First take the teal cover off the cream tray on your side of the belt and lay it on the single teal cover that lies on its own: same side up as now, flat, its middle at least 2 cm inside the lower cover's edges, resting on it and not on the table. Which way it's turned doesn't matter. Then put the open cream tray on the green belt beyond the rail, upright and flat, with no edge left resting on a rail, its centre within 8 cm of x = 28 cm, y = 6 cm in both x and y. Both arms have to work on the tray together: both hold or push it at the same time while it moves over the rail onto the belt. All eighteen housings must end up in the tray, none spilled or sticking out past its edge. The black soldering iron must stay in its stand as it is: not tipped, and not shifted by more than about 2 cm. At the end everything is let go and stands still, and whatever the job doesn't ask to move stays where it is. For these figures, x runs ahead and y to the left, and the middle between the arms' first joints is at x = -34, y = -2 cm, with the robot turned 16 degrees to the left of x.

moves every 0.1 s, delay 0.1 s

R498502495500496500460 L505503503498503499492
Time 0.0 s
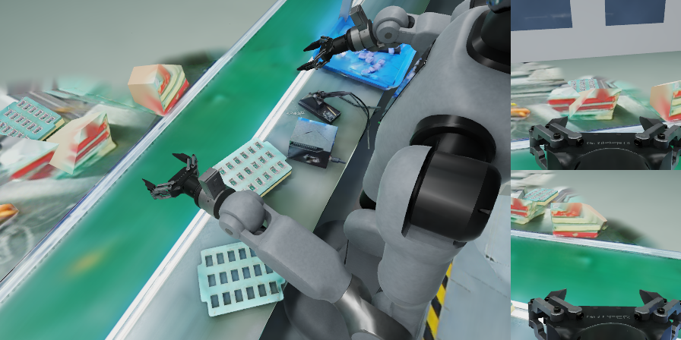C557 R534678478421558520527503596102e678633435 L434672369422524557560505580102e565670272

R495504490500492500460 L511505505495506498492
R493509483500486500460e501469530 L519508509492511498494e479489470
R491512478500482500460e497463538 L525510512489515497500e473485464
R493517477500481498460 L527513512488516497500
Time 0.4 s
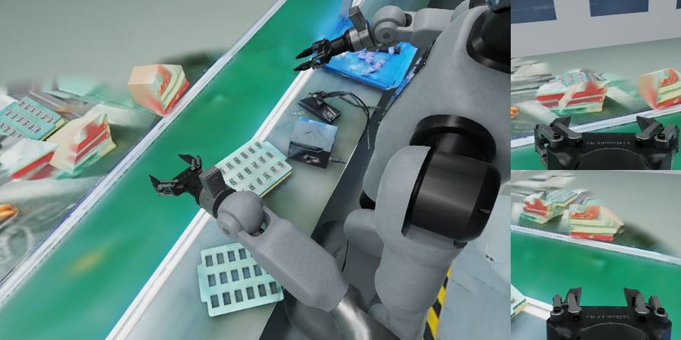C557 R530679471418557505508503600048e677626442 L440677371432534565571511569094e559667265

R492516477500481498460 L527510514489515497500
R490513479501481499467 L526511513489515497500
R490513480501481500480 L526509514489516497500e460481478
R491514480501481500495 L525511513488516497500e454477478
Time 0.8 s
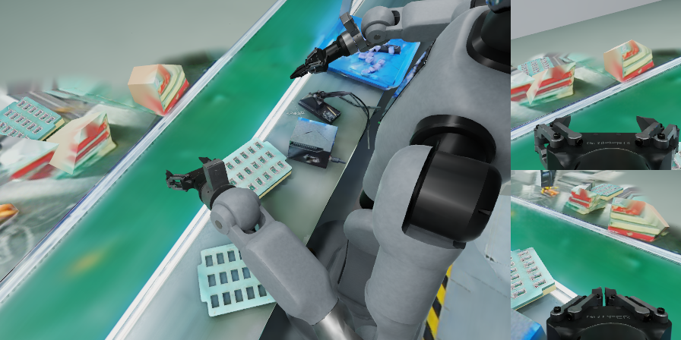C557 R527684461420557482480503598000e671619455 L451682377449549571585517549094e544659254

R491515481501481499500 L525511512488515497500
R490514481500481500500 L526513512489515496500
R489513481500482501500 L524516509487516498500
R488514482500482500500 L524516510488515497500e433444497
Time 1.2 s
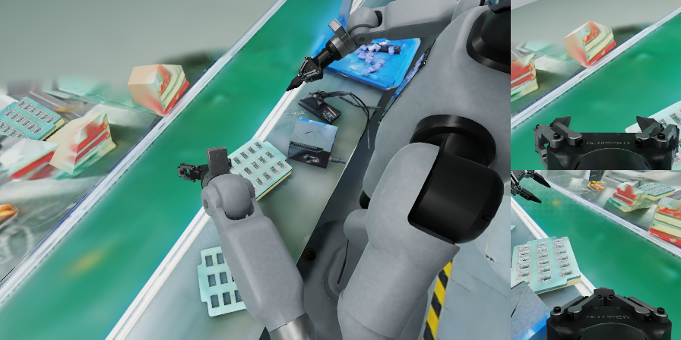C557 R524691452429558461453502588000e660622463 L462686383469562572595518525094e519642246

R488514481500482500500 L523515509488515497500e438445507
R487513482500482501500 L522516508487515498500
R488515481500481501500 L523516509488515497500
R488516482500482501500 L523516508488515497500
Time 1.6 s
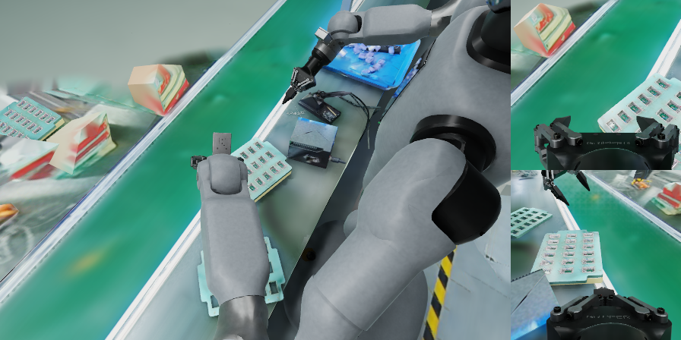C557 R520697444443558442430502571000e647634464 L473692388488575565599515501094e496622251

R488516483500482501500 L521516508487515497500e457457536
R489518483500481501500 L521516509487515497500e460460542
R489518484500482500500 L519517508488515498500
R491518485500484500500 L517516507489514498500
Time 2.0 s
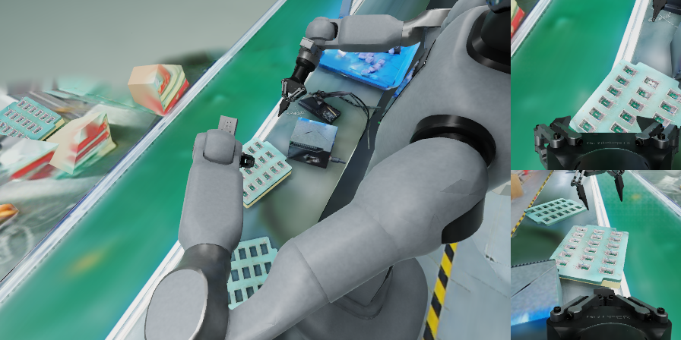C557 R517705436460558429413501550000e631642465 L484698392505585552597508476094e481608266

R492515488500486500500e463502506 L514514506491511498500e481479539
R494513491500488500500e468496508 L510511505493508498500
R497508497500493500500 L504507501496504499500
R498507496500495500500 L503505502496504500500
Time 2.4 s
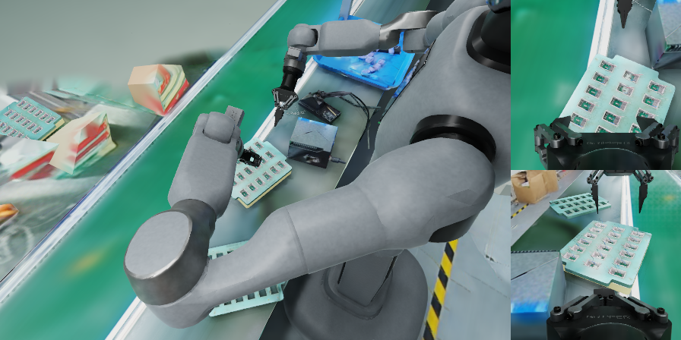C557 R515710433472558423406501535000e618644466 L489702395514590542593503464094e474601280

R499507495500494500500 L505506502495505499500e492481523
R497506495500494500500e483492507 L506505504496505499500e492478525
R498506497500495500500e484488510 L500506501497503500500
R500507499501495499500 L503506501497503499500
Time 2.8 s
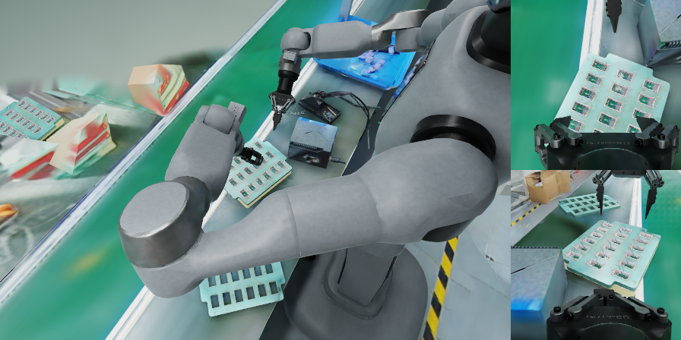C557 R514712431478557421404501527000e612643466 L491705396518592536591499458094e471596288

R499507498500495499500 L505505501497504499500e496484520
R498506496500495500500 L504504503497504500500e496479523
R498504498e490490507 L499503501498502501500
Re495489508 L499502500
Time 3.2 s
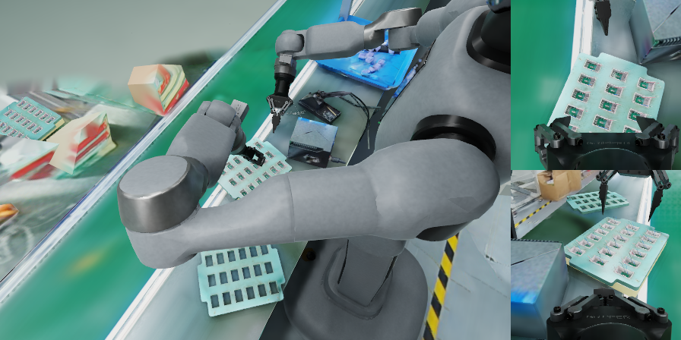C557 R513714429483557420402501522000e608642467 L493706396520593532589497454094e470592294

R501501502 Le500494503
Le500494503
hold
hold
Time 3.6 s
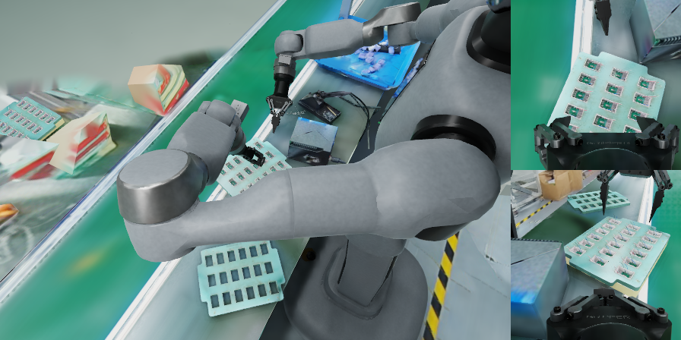C557 R514714429483558420402501521000e607640469 L493706396520593532589497454094e470590295

hold
hold
hold
hold
hold
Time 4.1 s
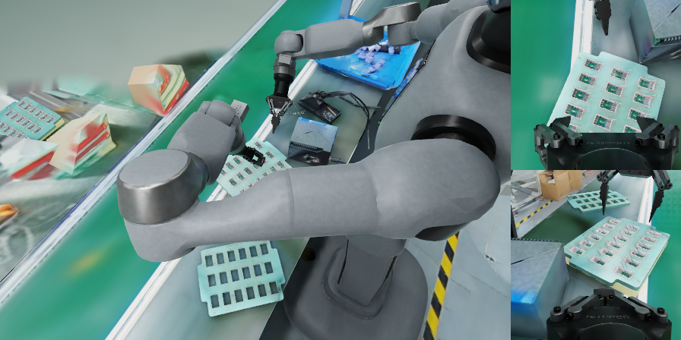C557 R514714430483558420402501521000e607640469 L493706396520593531589496454094e470590295

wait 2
R500512491 L500501500
R500524482 L500503500
R503529476499498499500 L501504500e499489510
R504521482e493502498 L502504499e499485512
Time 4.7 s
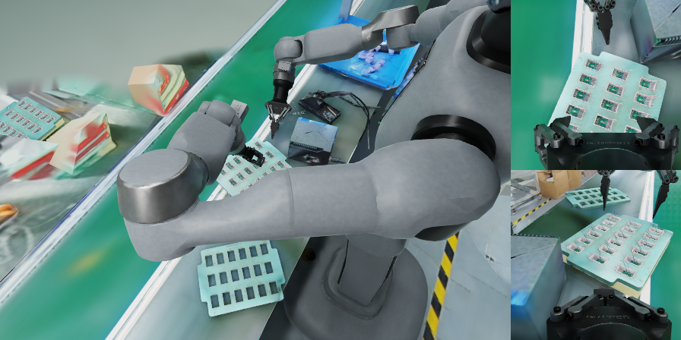C557 R514721424484558420402501520000e605642467 L494707396521593532589496454094e470589296

R497511488e492497502 L499504498
R493506492 L501507499
R493499494 L502508499
R497495497499500501500 L503508498e500491512
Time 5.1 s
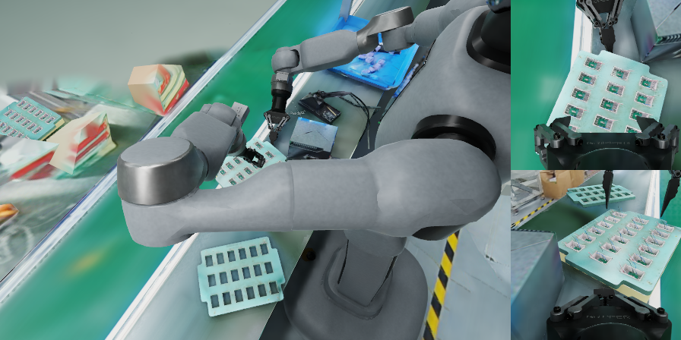C557 R512724420484558420402501520000e603642467 L494709396520593532589497454094e470586299

R499490499498500502500 L502507499e500487514
R498488499498500503500e503492507 L500505499
R499489498498500503500e502491507 L500505499
R499493499 L501503499
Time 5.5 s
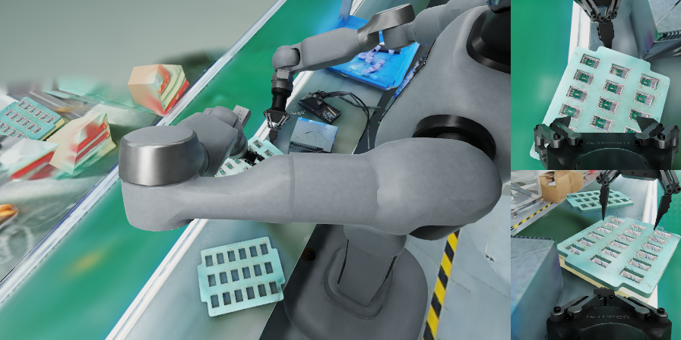C557 R512721420482555419402499520000e604640468 L494711396520593532589497454094e470584303

R499493499 L502504499e501491510
R498492498498500501500 L502504499e501489512
R498490498498500502500 L499503498
R498490498498500502500e500493505 L499503499
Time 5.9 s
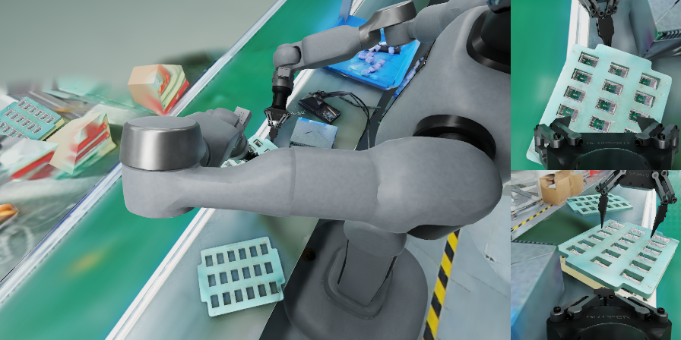C557 R512718420482554418402498520000e604639469 L495713396520593532589497454094e470582306

R498492498e499492505 L501503500
R498496499 L501502499e501495506
R498498499 L501502499e501495505
R498498499
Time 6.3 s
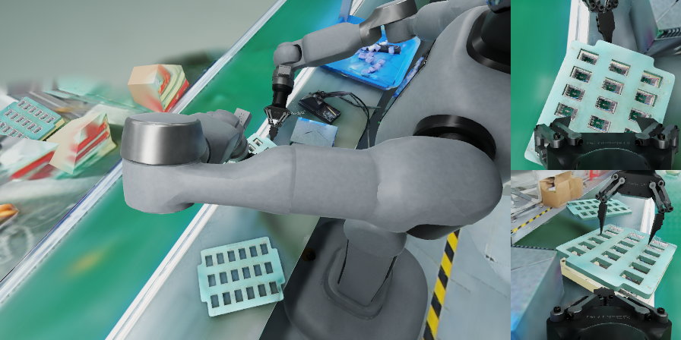C557 R512717420481553417402497520000e604637470 L495713396520593532589496454094e470581307

R498498499
R498498499
R498498499
R499498499
R499499499
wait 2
L501505501
L502511503
L503511504
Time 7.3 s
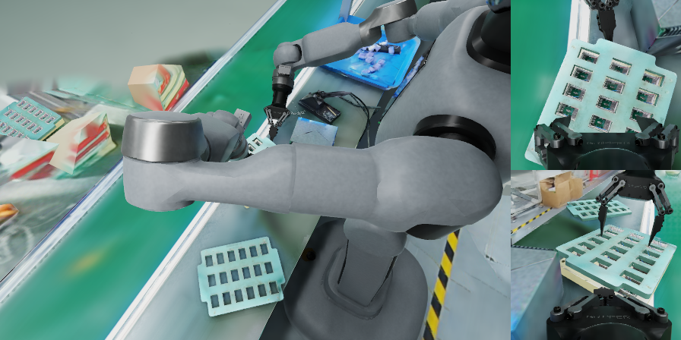C557 R511717420481553417402497520000e604637470 L495715396520593531589496454094e470582308

L502508503
L500503503501500500467
Re498496503 L500501501501500500467e501496504
Re498496503 L499500501500500500477e501495504
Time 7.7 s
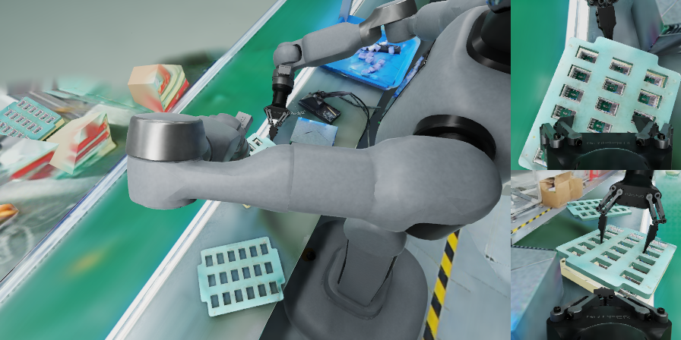C557 R511717420481553417402497521000e604637471 L496717397520593532589497454083e470583309

L500500500500500500479
L500500500500500500479
L500500500500500500479
R501499500 L500498501
R502499502 L501497502
R503499503 L501495501
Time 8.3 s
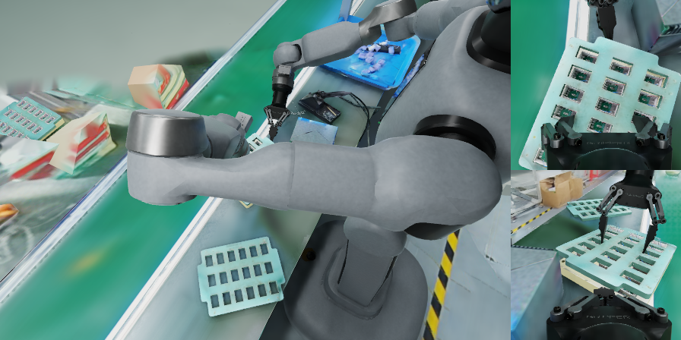C557 R511716420481553417402497521000e604636471 L496717397520593532589496454083e470582310

R505500504 L501493501
R505501504 L501490502e501488503
R505503503 L501487502e502485503
R504503502 L500487502499501502490
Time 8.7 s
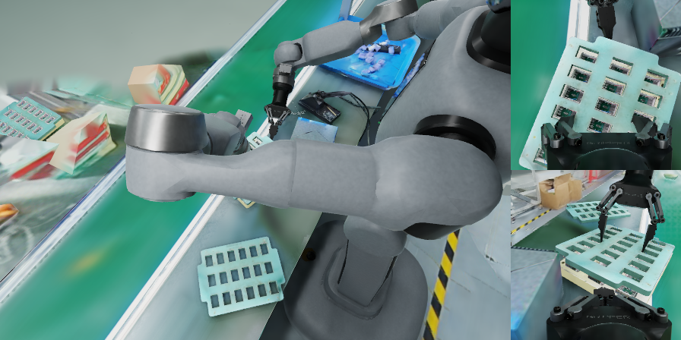C557 R511716420480552417402496521000e604635472 L496715397520593531589496454083e471580311

R504503502e499493504 L501489501
R504503502e498493504 L502490502499500502490
R505505504 L501490502498500502490
R504504502 L502489503498501502490e505482513
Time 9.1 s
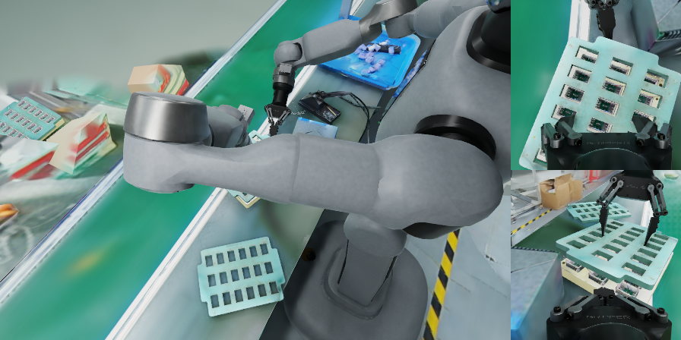C557 R512716421481553417402496520000e604634472 L496712396517594528589498455083e471576312

R503502501 L501489503e505480514
R502501500 L500493502
L499497501
L501498501
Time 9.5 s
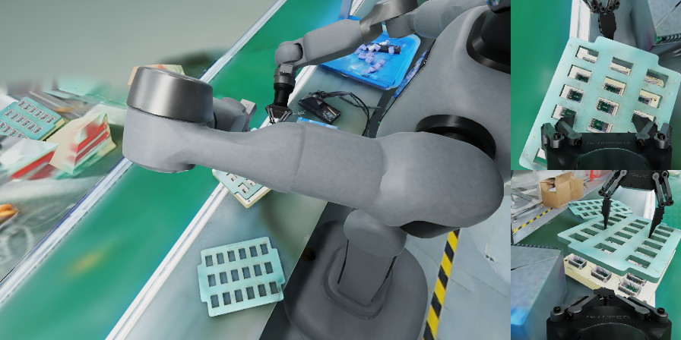C557 R513717421481553417402497520000e604634472 L496709397516595527589498454083e472571315

L501498501
L501498502
L500498502
L500498502
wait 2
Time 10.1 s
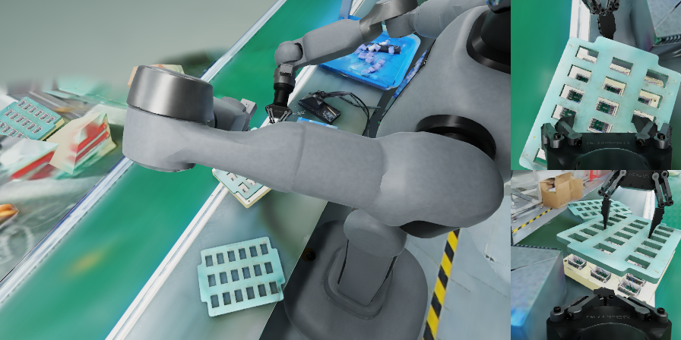C557 R513716421481553417402497520000e604634472 L496709397516595528589498454083e472571314

hold
R500500500500500501516 L500499492500500501490
R500500500500500501516 L499498485
R501501500500500500513 L498499472
L497498466499500501490e501486480
L499499474e502487489
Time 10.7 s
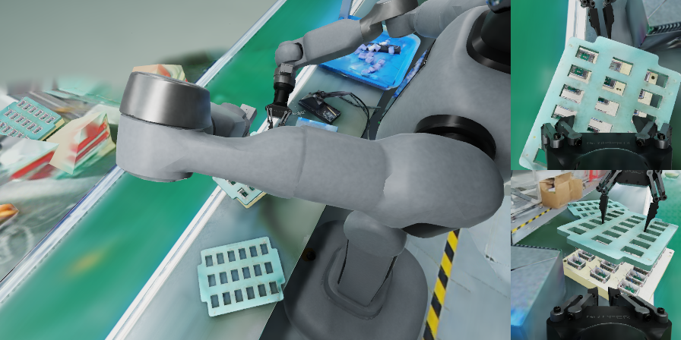C557 R512716421481553417402496521015e604634473 L495708388515595527589499454083e472568309

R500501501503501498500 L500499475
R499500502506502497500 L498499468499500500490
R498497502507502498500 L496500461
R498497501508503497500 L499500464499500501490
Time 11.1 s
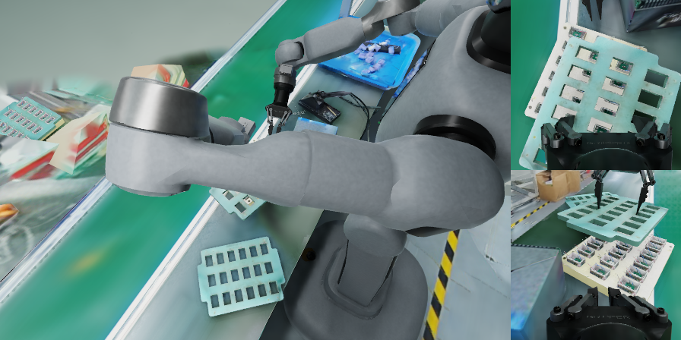C557 R512717422480559422403498523015e606632474 L494708376514595526589499454083e473564301

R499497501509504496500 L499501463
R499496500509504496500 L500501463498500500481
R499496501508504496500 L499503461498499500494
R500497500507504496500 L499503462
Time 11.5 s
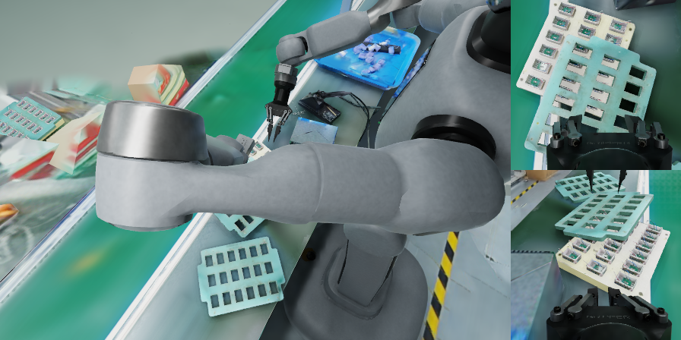C557 R512716423480570431404502530015e608628476 L492707362513596525589500454062e475562292

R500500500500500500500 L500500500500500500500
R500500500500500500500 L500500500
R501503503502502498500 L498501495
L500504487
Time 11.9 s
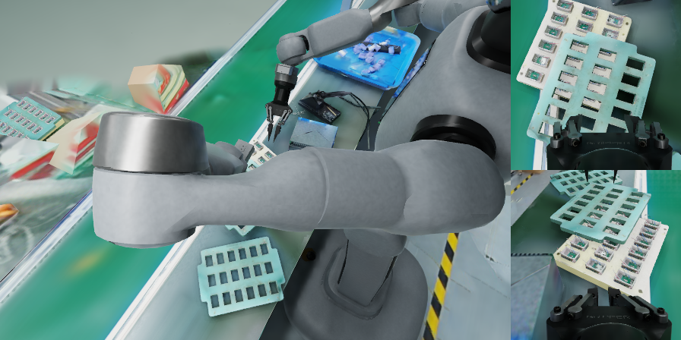C557 R512716423480572433405503531015e609627476 L492707359512596526589501454062e476561288

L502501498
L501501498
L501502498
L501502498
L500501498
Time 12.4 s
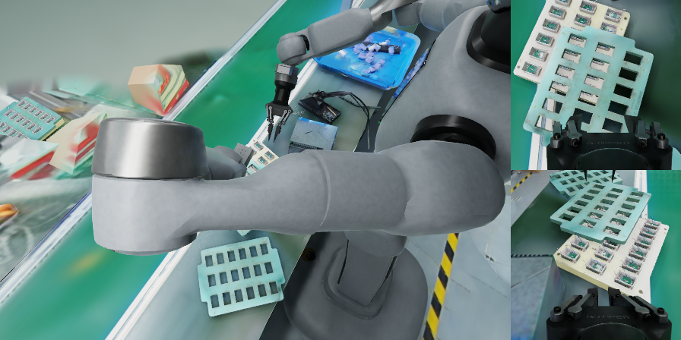C557 R512716423480572433405502531015e609627476 L492707359513596526589501454062e476561288

L500501498
L501505509500499501532
L502507517500498501532
L501505518500499501523
L498506513500500501506
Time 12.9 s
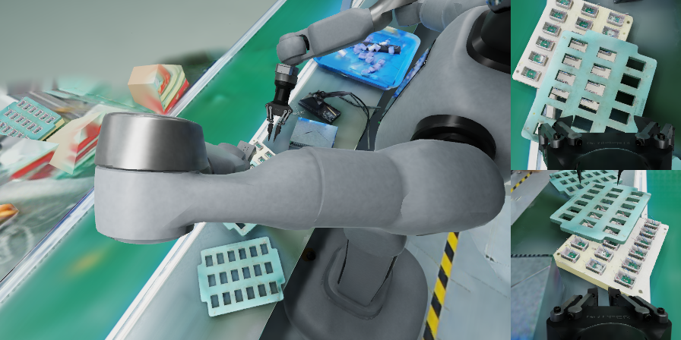C557 R512716423480572433405502531015e609627476 L493709363512596526589501455093e474563291

L498508511
L498508509500499501500
L498506508
L499505507
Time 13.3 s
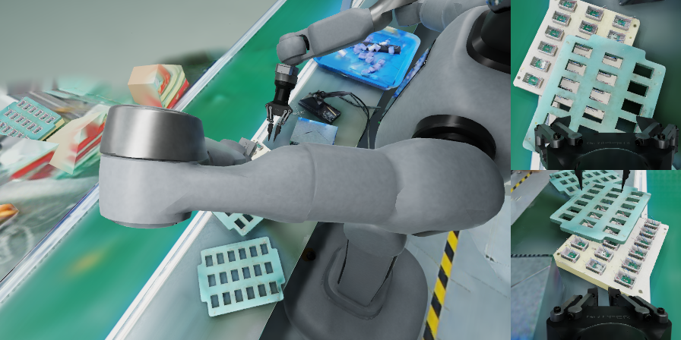C557 R512716423480572433405502531015e609627476 L493712367511596526590502455094e473566296

L499505507
L498505506
L498505506501499501500
L498504505
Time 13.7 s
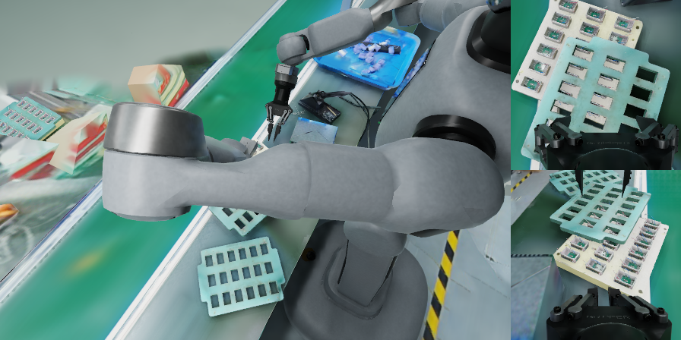C557 R512716423480572433405502531015e609627476 L493714369510596526590502456094e472567298

L500502502
L499500502
L498499502
L498499502
L499500501
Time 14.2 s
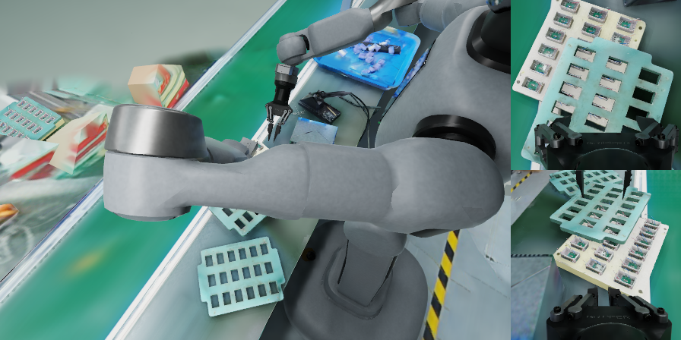C557 R512716423480572433405502531015e609627476 L493715369510596526590503456094e472568298

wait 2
L499502503
L498504506
L499507505
L500509503
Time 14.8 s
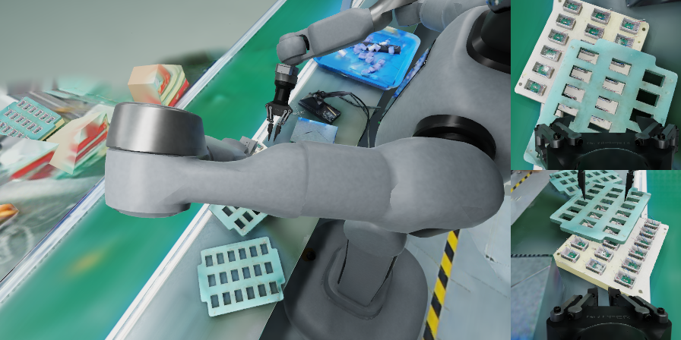C557 R512716423480572433405502531015e609627476 L492716371510596527590503456094e472569300

L501507501
L501505501
L500503500500500499468
L500501499500500499468
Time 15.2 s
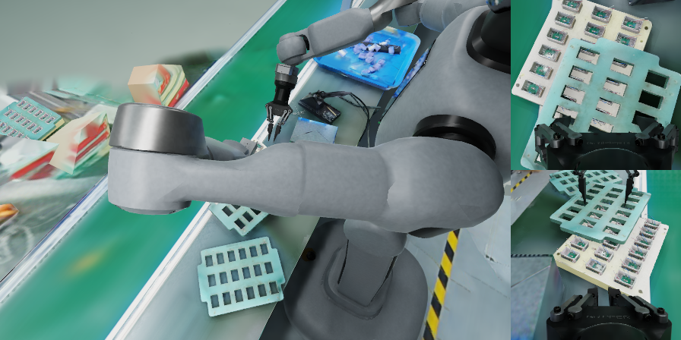C557 R512716423480572433405502531015e609627476 L493718372510596527590502456085e472571301

L499500499500500500477
L498500500500500500479
L498500499500500500479
L498501499500500500479
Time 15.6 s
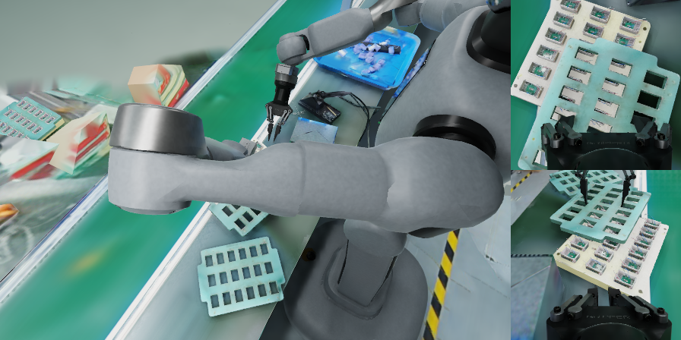C557 R512716423480572433405502531015e609627476 L493718372511596526590502456083e472571301

L498499500
L498497500
L499493500
L500489500
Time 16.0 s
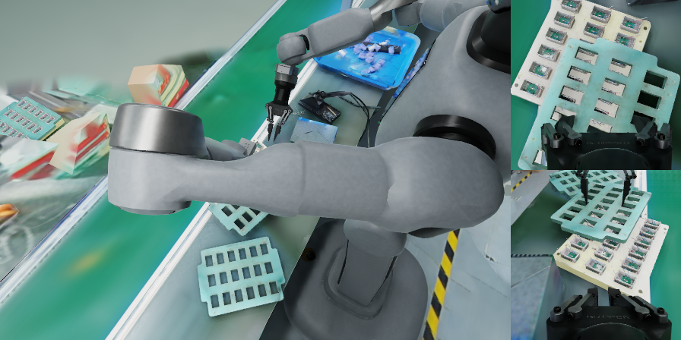C557 R512716423480572433405502531015e609627476 L492717372510596526590502456083e472570301

L503483500498500500490
L503479500496500500490
L503485503
L503493503
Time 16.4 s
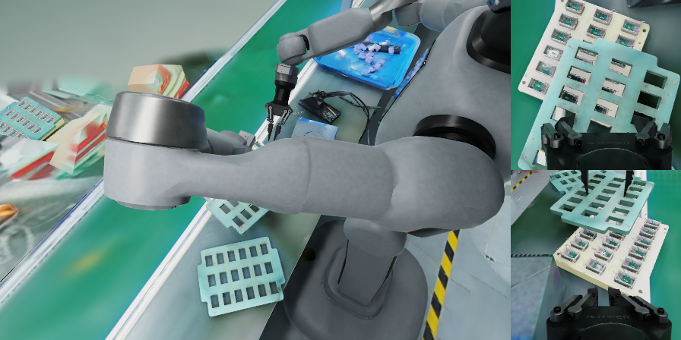C557 R512716423480572433405502531015e609627476 L492711372510597523590501457083e473566300

L504498500
L503499500
L503499500
L503499500
L502499501
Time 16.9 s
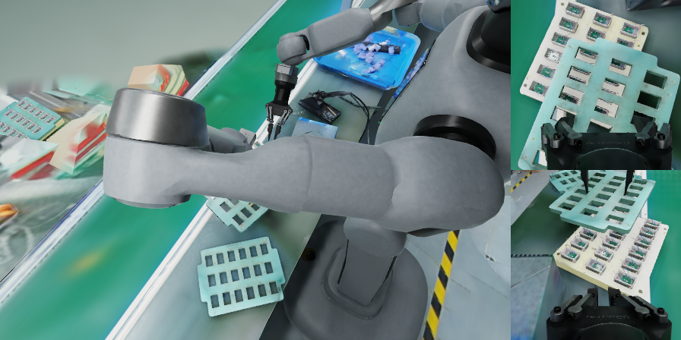C557 R512716423480572433405502531015e609627477 L492711371510597523590501456083e473565300

hold
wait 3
R499500501502503498500 L500498493
R499499501503507496500 L499497486
R499498500504509494500 L499498473
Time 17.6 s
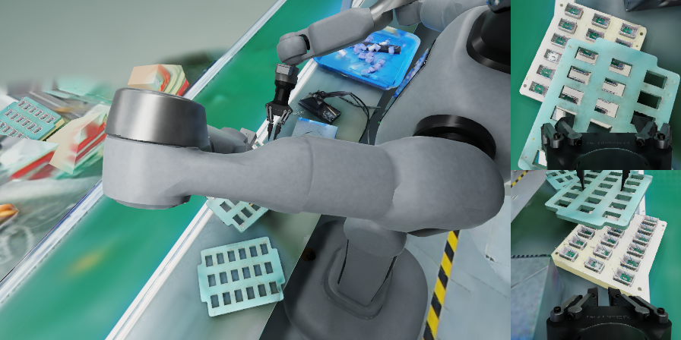C557 R512716424479574437407504537015e610626477 L492710369510597523590501456083e473564298

R500497500505510493500 L500497466
R499496499503505497500 L501498476
R500496498502504497500 L502499477499500498490
R500498500503507495500 L500499470e506492479
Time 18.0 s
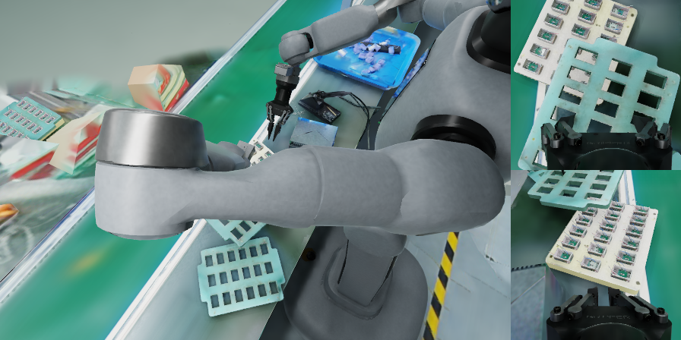C557 R512716424478580444412509547015e612625478 L492709359511597523590500456083e475562289

R500497498503507496500 L499501464
R501498498504507496500 L501501466
R501498498504507495500 L501501465
R501497496503506496500 L500502466
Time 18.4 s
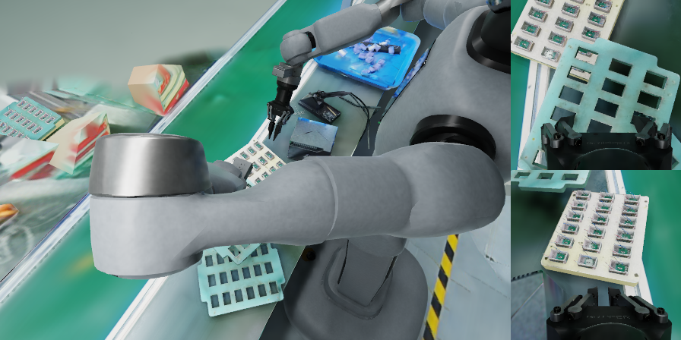C557 R513716424479585451419512557015e612624478 L490709344511597522590500456083e478559279

R500497497503507496500 L501503467
R501498497503508495500 L500504465
R501499497503507496500 L501505466
R501500495503506496500 L501508467e510506472
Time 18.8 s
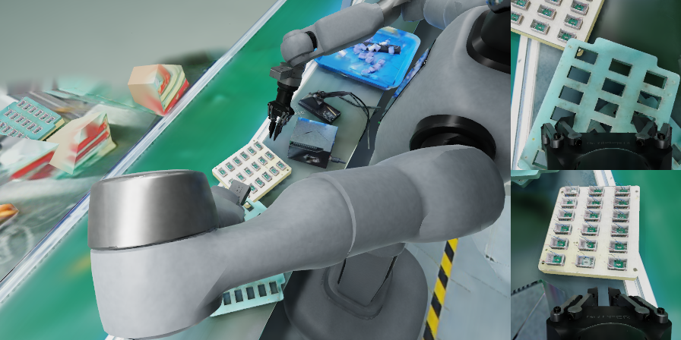C557 R513715424479589459427514567015e611622479 L490711331511597522590500456083e482559269

R501500495503507495500e483474510 L501510467e511510470
R501499495503507496500e473455516 L500510469499499498490
R503500503504502497500 L498506483
R503500502 L497508488e505511484
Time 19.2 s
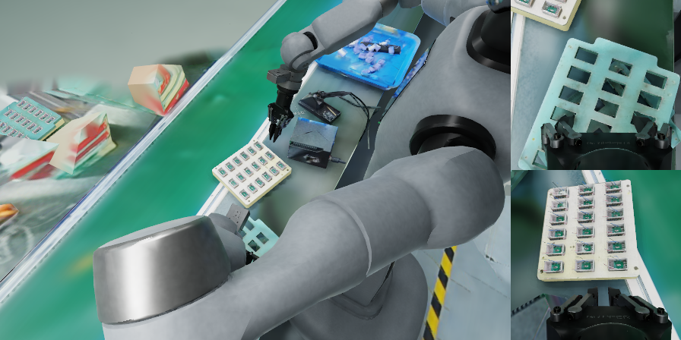C557 R514715423480591464433514573015e606614481 L490714320512597521590498456083e486561260

L500511487e506515480
Re493488503 L501513485
Re491485503 L501511488
L500509490
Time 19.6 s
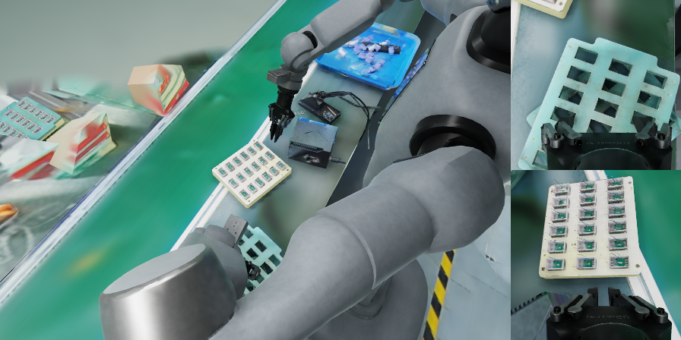C557 R514715423481591464433515573015e604611482 L489718316512597521590498456083e487565255

L500507492e506511485
L501508495e506514484
Re490483503 L502508498
Re488480503 L501508499
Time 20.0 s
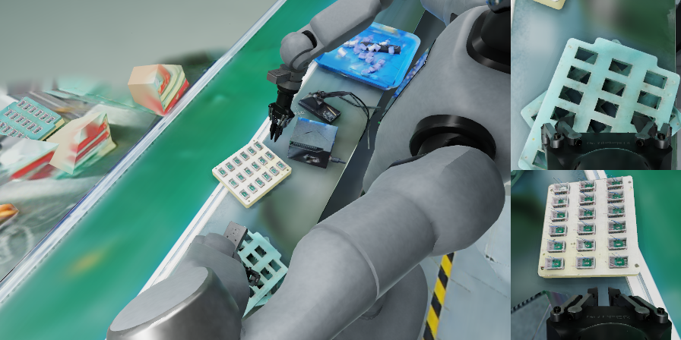C557 R514715422481591463433516573015e603609482 L489720314512597522590498456083e488569252

R499500503 L500508499
L500505499500500500514e503509493
L500503499500500500512e505508490
Re491485501 L502502498500499500509
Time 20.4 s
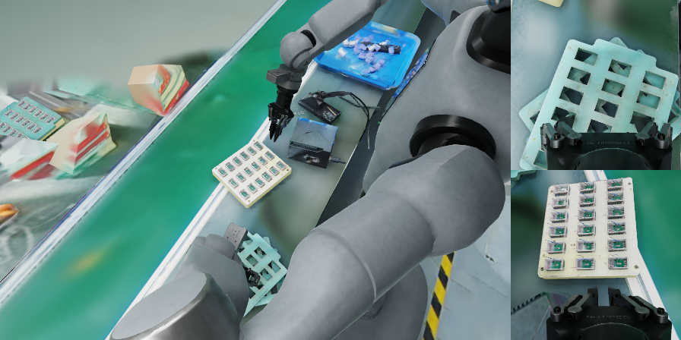C557 R514715423481591464433515573015e601605483 L489722315512597522590499456092e488571251

Re492486501 L502502497
R500499503 L502502497
L502502498
L502502498
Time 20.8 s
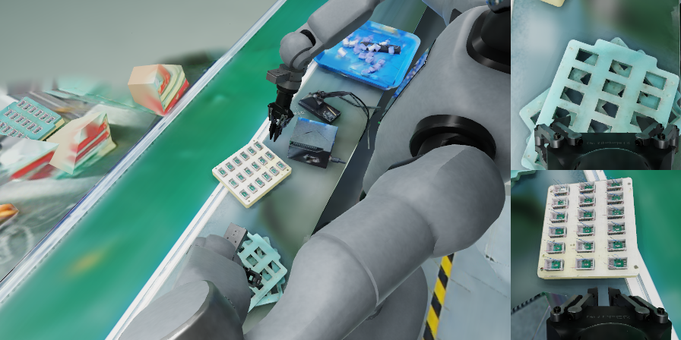C557 R513715423481591464433515573015e599603483 L489722314512597522590499456094e489572250

L501501498
hold
hold
hold
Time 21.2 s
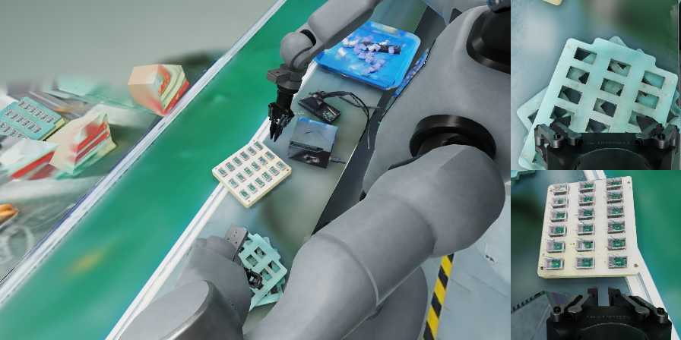C557 R514715423481591464433515573015e599603483 L489723314512597522590499456094e489572250

hold
L499492499
L499484499
L498480513503503501500
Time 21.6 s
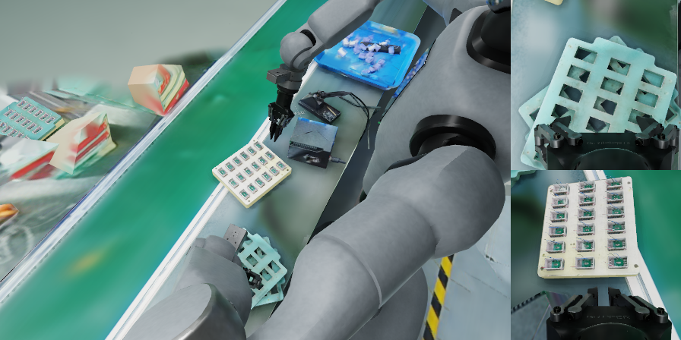C557 R514715423481591464433515573015e599603483 L489720313512597521590499457094e490571249

L496479527505506501500e505499494
L495484534505507501460e498503502
L492489537506506502460
L494493535505506501460
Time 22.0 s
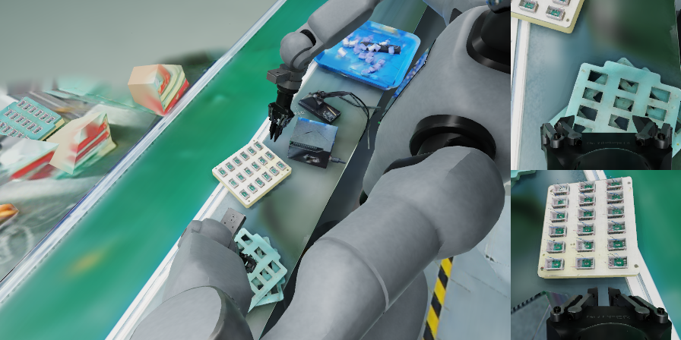C557 R514715423481591464433515573015e599603483 L487713325512595527586504449064e490570250

L492495536505506501460
L491498536505507502464
L492499535505506502477
L492500535505506501492
